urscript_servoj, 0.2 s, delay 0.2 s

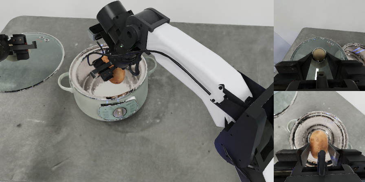R joints 48 132 136 -62 2 0, 394 112 161, 35 36 -86, 72 -69 0, 53. L joints 8 70 61 -25 -2 -1, 382 368 233, 79 15 -59, 18 -98 0, 45. Camera -34 -1 616, 61 6 -79, 10 -99 0
servoj([0.8381, 2.3089, 2.3712, -1.0748, 0.0308, 0.0037]) # right
rq_move(102) # right
servoj([0.1420, 1.2149, 1.0660, -0.4388, -0.0357, -0.0121]) # left
rq_move(125) # left

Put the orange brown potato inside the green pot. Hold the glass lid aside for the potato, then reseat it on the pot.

servoj([0.8322, 2.4146, 2.3946, -1.0256, 0.0261, -0.0001]) # right
rq_move(168) # right
rq_move(184) # left
